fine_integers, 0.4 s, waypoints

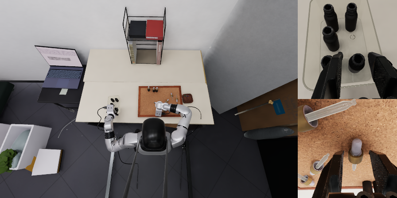R 304 -52 31, 33 -5 -94, 12 99 -1, 34. L 258 328 61, 77 0 -63, 0 -100 1, 33. Camera -28 23 1045, 36 2 -93, 1 -100 -1
30378,-5164,3105,1613,27967,-402,3355,25828,32768,6148,28339,67,13446,3301

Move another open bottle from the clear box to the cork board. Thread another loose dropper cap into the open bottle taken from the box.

30461,-5345,2225,1562,27897,-466,2846,25989,32527,5419,28276,-47,13412,0
